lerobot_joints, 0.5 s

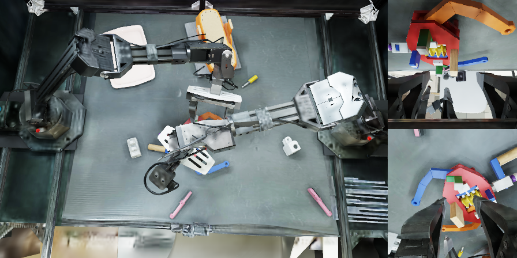R joints 14 36 -32 -1 87 -38, -118 30 110, 2 -3 -100, 61 79 -1, 35. L joints 14 41 -27 -41 94 -65, -36 -17 96, -70 14 -70, -17 -99 -3, 69. Camera -284 22 937, 28 0 -96, 2 -100 1
{"right_j1.pos": 13.5, "right_j2.pos": 35.6, "right_j3.pos": -32.4, "right_j4.pos": -0.7, "right_j5.pos": 87.2, "right_j6.pos": -37.9, "right_grip.pos": 51, "left_j1.pos": 13.8, "left_j2.pos": 41.3, "left_j3.pos": -27.2, "left_j4.pos": -40.6, "left_j5.pos": 94.5, "left_j6.pos": -65.0, "left_grip.pos": 99}

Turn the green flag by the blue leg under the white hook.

{"right_j1.pos": 13.3, "right_j2.pos": 35.2, "right_j3.pos": -30.1, "right_j4.pos": 0.0, "right_j5.pos": 84.2, "right_j6.pos": -37.2, "right_grip.pos": 52, "left_j1.pos": 13.9, "left_j2.pos": 40.1, "left_j3.pos": -27.3, "left_j4.pos": -40.8, "left_j5.pos": 94.6, "left_j6.pos": -64.9, "left_grip.pos": 100}
